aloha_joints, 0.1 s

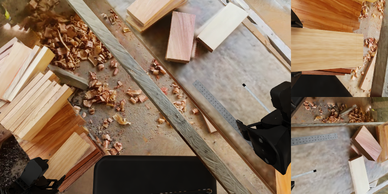R joints 76 -67 -89 -151 -126 61 -33, 278 -280 400, 54 23 -81, 40 -92 1, 105. L joints 58 24 27 -139 -15 36 -63, 189 336 140, 33 -37 -87, -74 -67 0, 74. Camera 191 18 1119, 22 -3 -98, -12 -99 0
[1.009, 0.415, 0.478, -2.422, -0.270, 0.622, -1.093, 0.71, 1.333, -1.172, -1.561, -2.636, -2.197, 1.067, -0.579, 1.00]

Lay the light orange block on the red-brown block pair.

[1.026, 0.439, 0.551, -2.527, -0.249, 0.672, -1.178, 0.32, 1.359, -1.319, -1.481, -2.698, -2.140, 0.973, -0.581, 1.00]
